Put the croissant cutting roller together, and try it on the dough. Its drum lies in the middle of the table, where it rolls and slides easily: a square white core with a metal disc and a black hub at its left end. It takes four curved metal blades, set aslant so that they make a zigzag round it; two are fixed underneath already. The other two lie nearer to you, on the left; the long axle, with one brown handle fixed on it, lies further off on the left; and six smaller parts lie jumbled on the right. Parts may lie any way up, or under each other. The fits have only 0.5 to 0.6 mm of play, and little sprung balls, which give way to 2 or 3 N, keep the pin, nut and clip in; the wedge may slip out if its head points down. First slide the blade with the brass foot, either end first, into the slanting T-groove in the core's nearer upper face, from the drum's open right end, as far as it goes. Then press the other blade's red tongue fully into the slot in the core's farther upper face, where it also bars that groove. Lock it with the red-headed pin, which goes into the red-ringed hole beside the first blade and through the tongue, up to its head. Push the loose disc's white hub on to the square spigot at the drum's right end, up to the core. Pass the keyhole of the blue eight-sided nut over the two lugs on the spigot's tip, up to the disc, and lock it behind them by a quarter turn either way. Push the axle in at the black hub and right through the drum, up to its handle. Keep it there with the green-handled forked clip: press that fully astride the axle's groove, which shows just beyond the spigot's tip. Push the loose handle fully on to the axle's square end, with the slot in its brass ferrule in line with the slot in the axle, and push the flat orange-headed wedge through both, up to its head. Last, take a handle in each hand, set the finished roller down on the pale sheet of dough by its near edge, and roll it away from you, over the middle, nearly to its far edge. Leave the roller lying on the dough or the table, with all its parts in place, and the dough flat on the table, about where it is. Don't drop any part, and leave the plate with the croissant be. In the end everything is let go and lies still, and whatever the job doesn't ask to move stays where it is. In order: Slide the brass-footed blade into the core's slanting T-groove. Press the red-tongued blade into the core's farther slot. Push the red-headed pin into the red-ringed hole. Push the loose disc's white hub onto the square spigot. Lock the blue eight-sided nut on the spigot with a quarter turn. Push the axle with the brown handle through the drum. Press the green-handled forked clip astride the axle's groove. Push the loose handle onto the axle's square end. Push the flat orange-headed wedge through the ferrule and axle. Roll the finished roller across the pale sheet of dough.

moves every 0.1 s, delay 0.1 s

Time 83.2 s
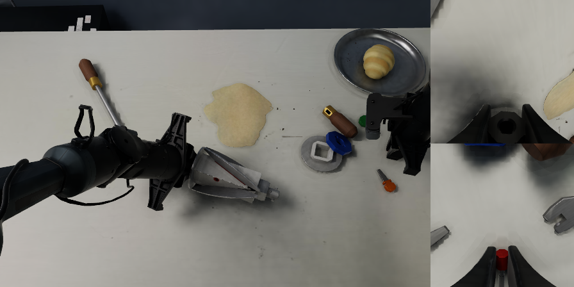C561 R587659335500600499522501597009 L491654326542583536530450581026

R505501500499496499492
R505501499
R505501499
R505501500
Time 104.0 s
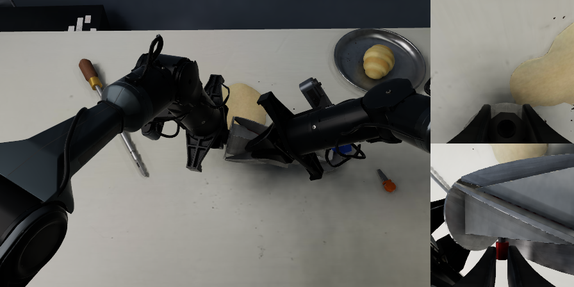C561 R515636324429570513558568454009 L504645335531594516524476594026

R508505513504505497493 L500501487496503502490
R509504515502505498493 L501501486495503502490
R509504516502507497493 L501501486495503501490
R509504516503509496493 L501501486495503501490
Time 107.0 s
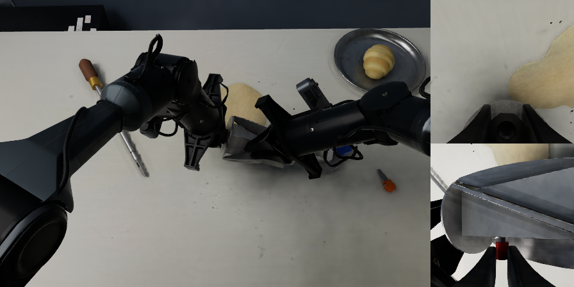C561 R515637325430570514560569459009 L503645336530594517525475594026

R510501514504507502493 L503501484495503501490
R510500514504506503493 L503501484495503501490
R510500514504506503493 L503501484495503501490
R510500514504506503493 L503501485495503501490
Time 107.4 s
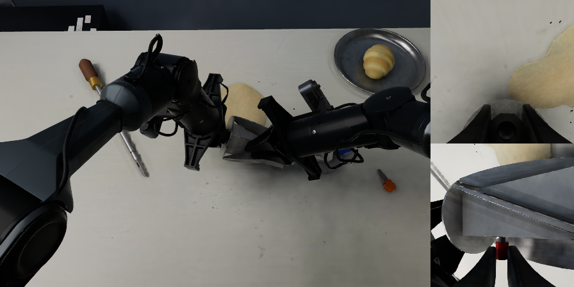C561 R515637325427567515557571459009 L503645336530594517525475594026

R510500513503507504493 L503502484495503501490
R510500513503507504493 L503502484495503501490
R510499513503507505493 L503502484495503501490
R509499513502507505493 L503502484495503501490
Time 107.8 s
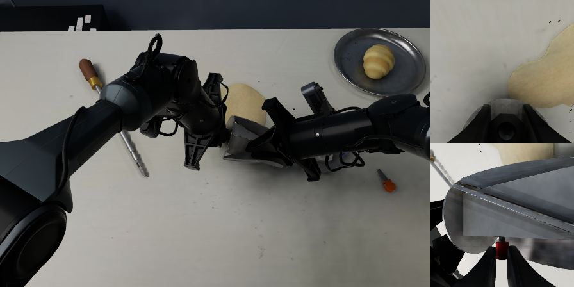C561 R516638325424563517554575461009 L503645336530594517524475594026

R509499513502508505493 L503503484494503501490
R508499513501508503493 L503503484494503501490
R508498513501508502493 L503503484494503501490
R508498512500507501493 L503503484494503501490
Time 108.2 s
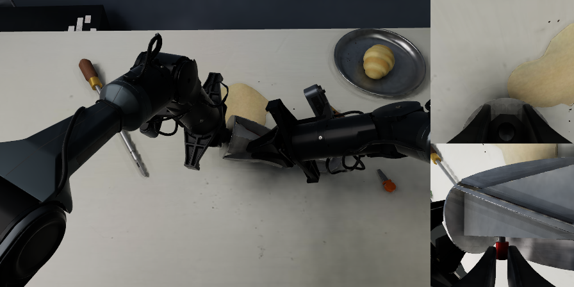C561 R516638325422560518550577461009 L503645336530594517524475594026

R508498512500507501493 L503503484494503501490
R508498512500507501493 L503503484494503501490
R508498512500507501493 L503503484494503501490
R508498512500507501493 L503503484494503501490
R508498512500507501493 L503503484494503501490
R508498512500507501493 L503503484494503501490
R508498512500507501493 L503503484494503501490
R508498512500507501493 L503503484494503501490
R508498512500507501493 L502503484494503501490
R508498512500507501493 L502503484494503501490
R508502512502505499493 L503503484494503501490
R509507512503502497493 L503503484494503501490
R509507512503501498493 L502503484494503501490
R509507513503501499493 L502503484494503501490
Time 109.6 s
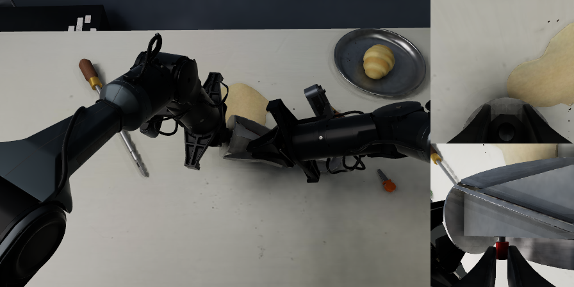C561 R516638325422559518550578462009 L503645336531594517524475594026

R509507512503501499493 L503504483494503501490
R509507511503501499493 L503504483494503501490
R509506511503500499493 L502504484495503502490
R508507511503500499493 L502504484495504502490
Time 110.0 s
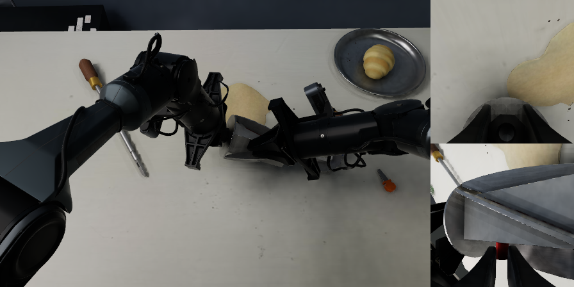C561 R516638326420558517550579464009 L503645336531594517523475594026

R508507511503501497493 L502504484495504502490
R508507510503501496493 L502504484495505502490
R508507510503501495493 L502504484495505502490
R508507510503502494493 L502504484495505502490
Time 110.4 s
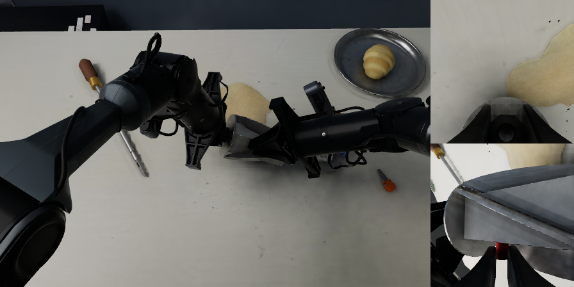C561 R517638327420557515550579466009 L503644336531593517522475594026

R508507510502503495493 L502505484495505502490
R508507510502503495493 L502505484495505502490
R508507510502503496493 L502505484495505502490
R508507510503503496493 L502505484495505502490
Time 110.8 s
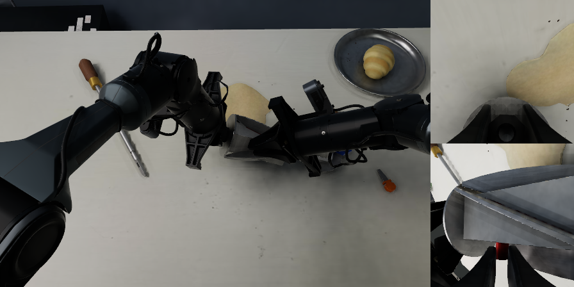C561 R517638327420558514552579466009 L503644336531593518522475594026

R507507510503504496493 L502505484495505502490
R507507510503504496492 L502505484495505502490
R508507510503504496492 L502505484495505502490
R508507510503503496492 L502505484495505502490
R507507510503503496492 L502505484495505502490
R508507510503504496492 L502505484495505502490
R508507510503504496493 L502505484495505502490
R507507510503504496493 L502505484495505502490
R507507510503504496493 L502505484495505502490
R506506508502503497492 L501504487496504502490
R504505506501502498493 L501503491497503502490
R503503504 L501502494498502501490
R501502502501501499493 L500501497499501501490
R500501501 L500501498
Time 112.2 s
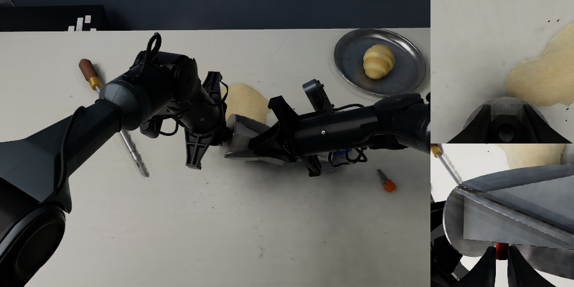C561 R517638327420559514552579466009 L503644336531593518522475594026

R500501500500500500493 L500501499500500501490
hold
hold
R500501500501500500514
R500501500501500500509
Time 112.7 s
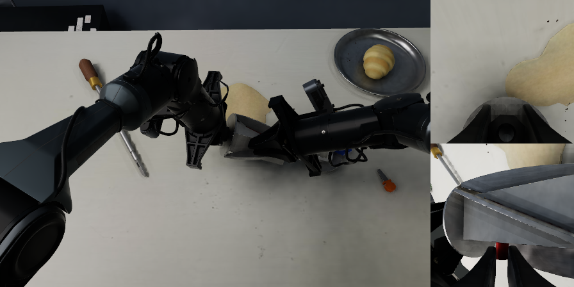C561 R517638327420559514552578466010 L504644336531593518522475594026

R500501500501500500505
R498499498 L499502499
R498499498 L499502499
R498499498 L499502499
R511489492500498499500 L499501499
R525478486
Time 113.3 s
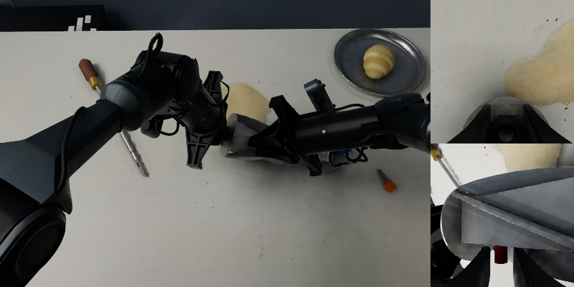C561 R517638327421559515552578465018 L504644336531593518522474594026

R531477486499497492500 L498502499
R530480485498494486500 L495503501
R521488483497491480540 L491509505500497500490
R515493479496489478540 L489515508501494499490
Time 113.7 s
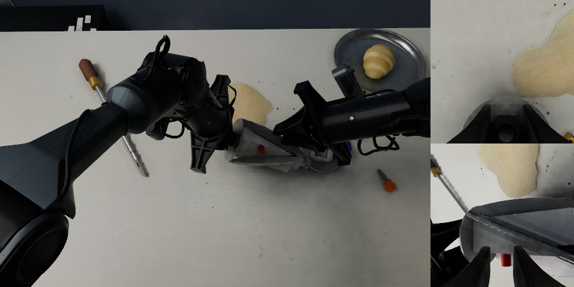C561 R529633330428567519558573464025 L506643333531594516526476594026

R513498478496489476530 L488520507501494499490
R512501476496490474511 L487524507501494499490
R513505477496493473500 L488527507501494500490
R516507479497495472500 L489529506501495500490
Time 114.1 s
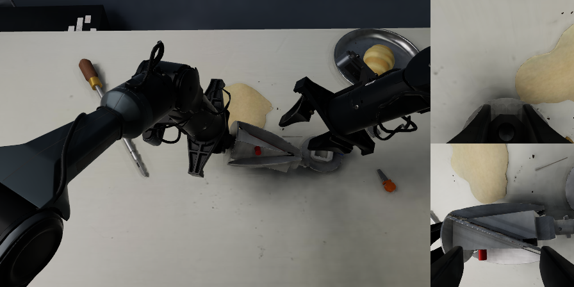C561 R535632329447584516577555466061 L504646333532593517522475594026

R518511483499496471500 L490529505501495500490
R520513486502496471500 L489531504501495500490
R522517487503496471500 L490526504500496501490
R523520487504496471500 L491521504500497501490
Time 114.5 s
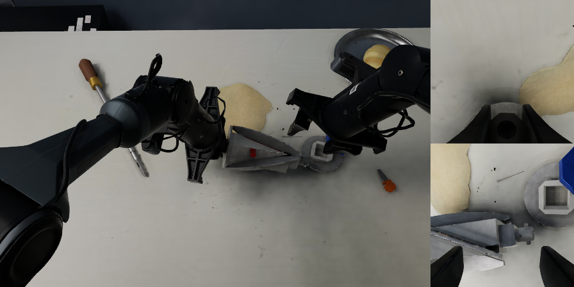C561 R540635329473595519589532467062 L503651333533592520518473595026

R524524485504495471500 L492516504
R525525485504495472500 L492513504
R519518485501495480500 L492512505500498502514
R512511486498496487500 L492512505500498502507
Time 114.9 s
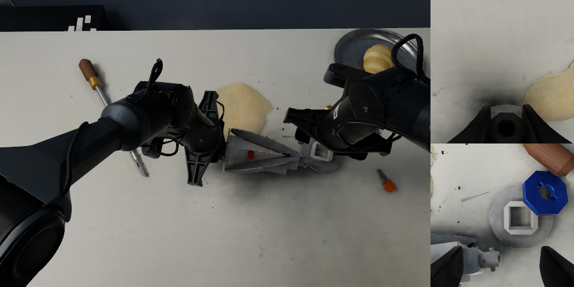C561 R547641329498596528595510470062 L503653333533592520517473595026

R507508485496496492500 L493510504
R505508484495496494500 L495504506
R504508484495496494500 L496500506
R505508483494496494500 L498499504
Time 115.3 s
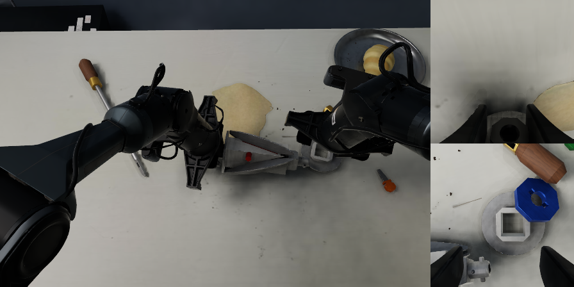C561 R548641329502595530595507471062 L502656333532593519518475595033

R504506486495497495500 L498499503
R504503490496498496500 L501500502
R503501494498499498500 L503501502500498501500
R502500497 L505501501
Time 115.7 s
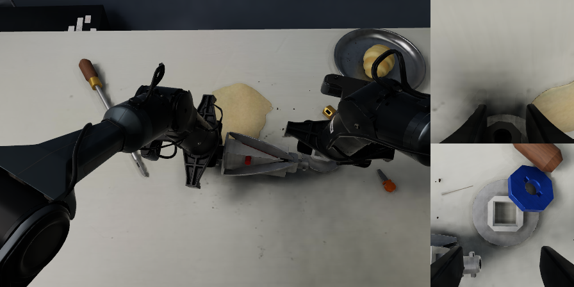C561 R549643326506596526596502473062 L502656333531593520517474595033

L507500501501498502500
L507499500
R500498500 L507498499
R500498500 L506497500
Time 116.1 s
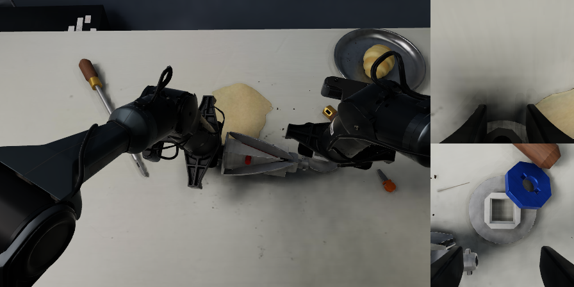C561 R549644325506597525596501473062 L502657334528594521515474595033

L505497500
L505497501501500499467
L505497501500500499467
L505497500500500499476
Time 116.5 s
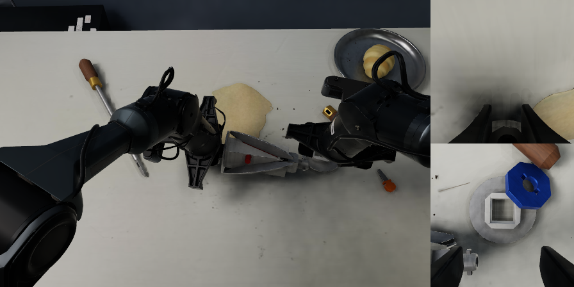C561 R549643325506596526596501473062 L502657334528594521515474595024

L504497500500500499476
L503497500500500499476
L502497500
L502498500
L501498500
L501498500
L501498500
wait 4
L500499500500500500516
L500499500500500500516
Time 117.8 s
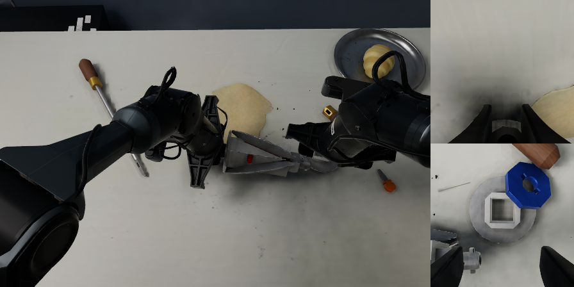C561 R549643325506596526596501473062 L503657334528594521516474595025

L500499500500500500513
L498502498
L497504498
L497504498
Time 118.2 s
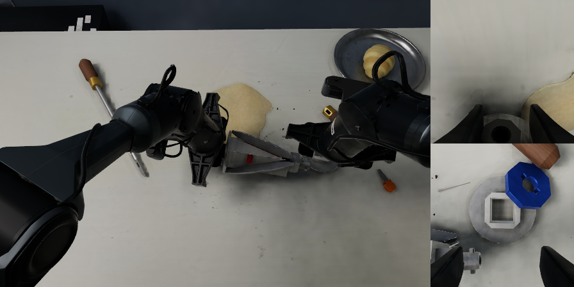C561 R549643325506596526596501473062 L504656335529593522515473595039

L498504498
L500502498503500500500
L503501498506501500500
L506498499509501499500
L508496502511500498500
L508495503512500498500
